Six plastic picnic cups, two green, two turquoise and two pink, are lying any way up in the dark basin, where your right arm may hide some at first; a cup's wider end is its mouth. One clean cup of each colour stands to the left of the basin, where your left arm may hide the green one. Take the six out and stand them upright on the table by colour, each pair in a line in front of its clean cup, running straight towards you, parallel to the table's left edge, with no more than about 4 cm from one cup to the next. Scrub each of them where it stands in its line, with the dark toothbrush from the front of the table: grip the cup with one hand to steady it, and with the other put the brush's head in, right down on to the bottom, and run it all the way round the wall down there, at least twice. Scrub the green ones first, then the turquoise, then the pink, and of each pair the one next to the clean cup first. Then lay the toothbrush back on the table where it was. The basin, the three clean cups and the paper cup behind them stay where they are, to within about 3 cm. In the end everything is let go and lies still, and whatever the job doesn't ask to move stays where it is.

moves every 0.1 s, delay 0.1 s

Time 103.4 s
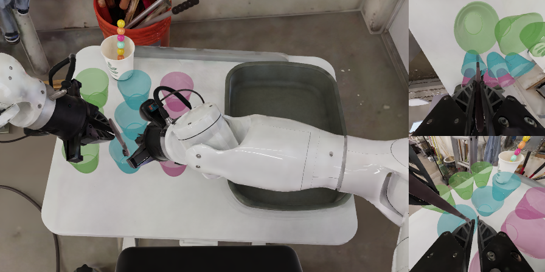C560 R468697361448574543570507571002e577635309 L462680354559579518488486598012e383609279

L507503497495500490490
L507502494493501492490
L504501492491501496490
L500500492491501500490
L496499495493501504490
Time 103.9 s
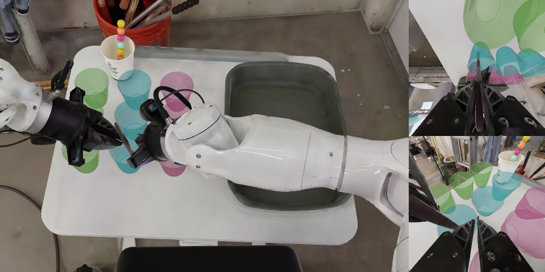C560 R468697361448574543570507571002e577635309 L465681351569572508488501599012e384610280

L494498496494501508490
L491498499498500511490
L490498501502500512490
L492498504505501510490
L493498507508500508490
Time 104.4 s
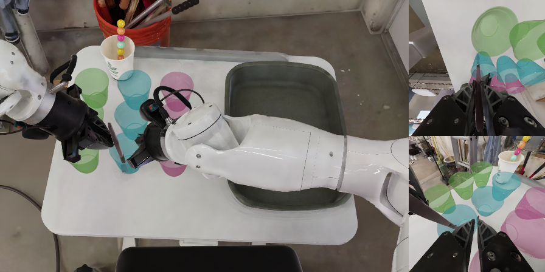C560 R468697361448574543570507571002e577635309 L461681351556583505488502599012e384609282

L497498508510500504490
L501499507510500500490
L505500505507501495490
L507501503505501491490
L508501502502500489490
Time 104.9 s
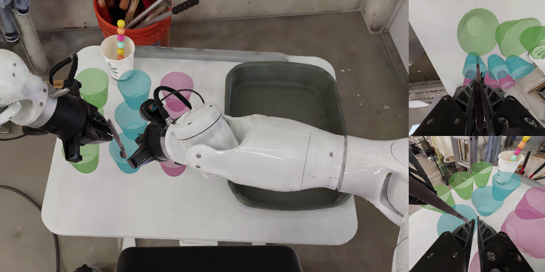C560 R468697361448574543570507571002e577635309 L462680355558580518488486598012e383609279

L508502499498500488490
L507502497495500490490
L507502494493501492490
L504501492491501496490
L500501492490501500490
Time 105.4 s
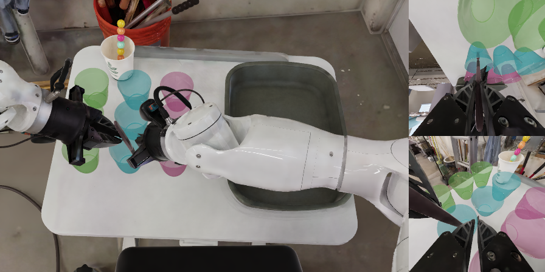C560 R468697361448574543570507571002e577635309 L465681352569571510487498599012e383610280

L496499495493501505490
L494498496495501508490
L492498498498501510490
L491498500501501511490
L492498504505500510490
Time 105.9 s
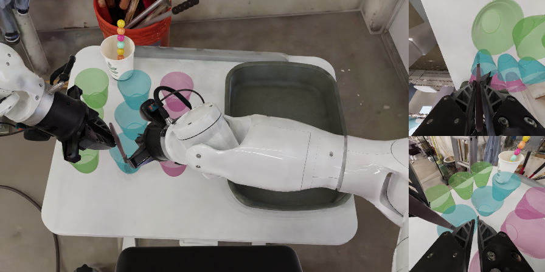C560 R468697361448574543570507571002e577635309 L461681350558581504487504599012e384609282

L494498507508500509490
L497498507510500504490
L500499507510501500490
L505501505508501494490
L510501504506501489490
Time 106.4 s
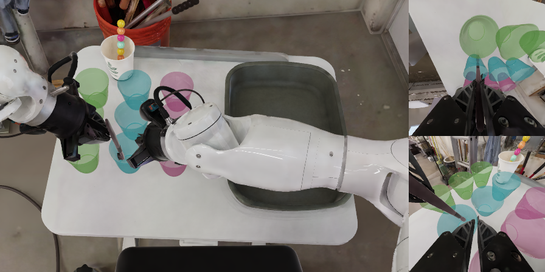C560 R468697361448574543570507571002e577635309 L460680355555582518488487598012e383608280

L510502500501500488490
L508502499498500489490
L506501497495500492490
L505501494492501494490
L502500493491501498490
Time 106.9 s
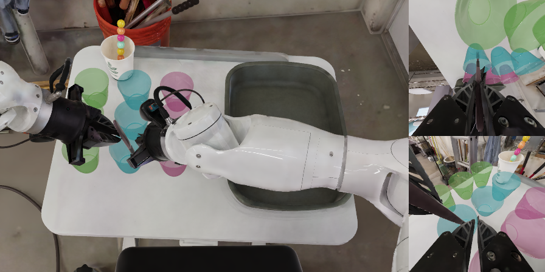C560 R468697361448574543570507571002e577635309 L465681353569572513487495599012e383610279

L497500493491501502490
L495498496495501506490
L493497500499500509490e501500501
L496488502502500506490e498499496
L500479502504500501490
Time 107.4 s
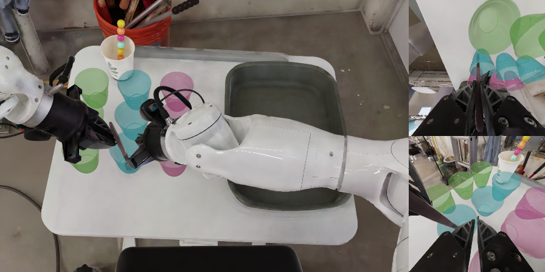C560 R468697361448574543570507571002e577635309 L462680351561579507487501599012e384609280

L498470502505500500490
L498462503504500500490
R500501500500500500516 L499460502503500500490
R500501500500500500516 L499460501
R500500500500500500512 L499467500
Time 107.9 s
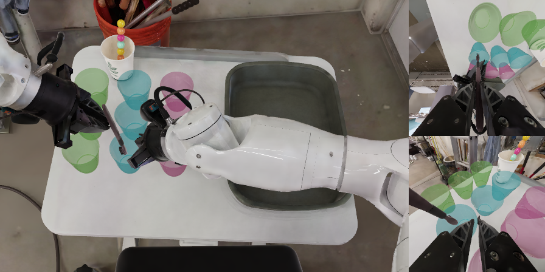C560 R468698361449575543570507571015e577635309 L461663351561579510487497599012e382606277

R499498500 L499473501
R499498500 L500485500
R499498500 L501493501
R499498500
hold
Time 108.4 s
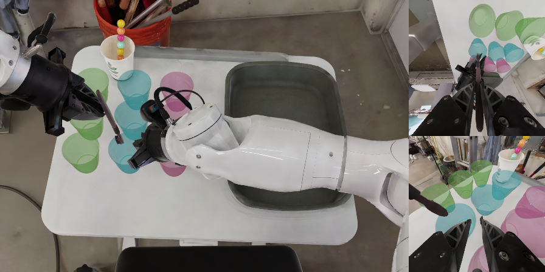C560 R468697361449574543570507571017e577634309 L461657352561579511487496599012e382605276

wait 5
R502486501
R504471503
R508456510501501501500
R512450513502502501500
R521454520503502501500 L510501508
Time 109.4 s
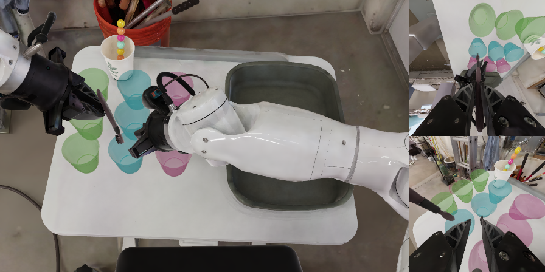C560 R472684363449575543571508570017e581630309 L461656352561579511487496599012e383605279

R527461525503502502500 L519501516
R534483529502502502500 L528501524
R535501529502502501500 L532502529
R534522526501503500500 L534502529
R528532521 L532502528
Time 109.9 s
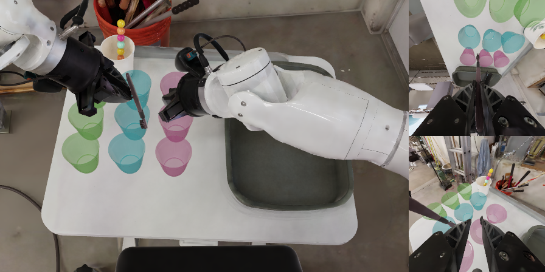C560 R485676374448571547572507569017e589625306 L473657362561578511488496599012e389605289

R521537513499502500500 L527502524
R515534510 L522502520
R507521503 L511502512
R503509500 L502501505
L498501502
